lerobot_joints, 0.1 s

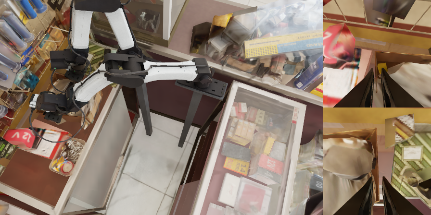R joints -53 96 28 -3 13 33, 137 -391 132, 2 -39 -92, -100 -4 0, 22. L joints -57 163 124 -4 15 13, 330 -438 107, 16 -73 -66, -97 -23 1, 18. Camera 494 158 1049, -36 -14 -92, -36 93 0
{"right_j1.pos": -52.9, "right_j2.pos": 96.0, "right_j3.pos": 28.2, "right_j4.pos": -2.6, "right_j5.pos": 13.0, "right_j6.pos": 32.9, "right_grip.pos": 23, "left_j1.pos": -57.0, "left_j2.pos": 163.0, "left_j3.pos": 124.0, "left_j4.pos": -4.2, "left_j5.pos": 15.3, "left_j6.pos": 13.2, "left_grip.pos": 19}

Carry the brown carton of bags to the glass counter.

{"right_j1.pos": -54.1, "right_j2.pos": 103.3, "right_j3.pos": 27.7, "right_j4.pos": 4.3, "right_j5.pos": 11.8, "right_j6.pos": 30.5, "right_grip.pos": 22, "left_j1.pos": -57.4, "left_j2.pos": 169.2, "left_j3.pos": 134.1, "left_j4.pos": -8.8, "left_j5.pos": 13.2, "left_j6.pos": 11.9, "left_grip.pos": 18}
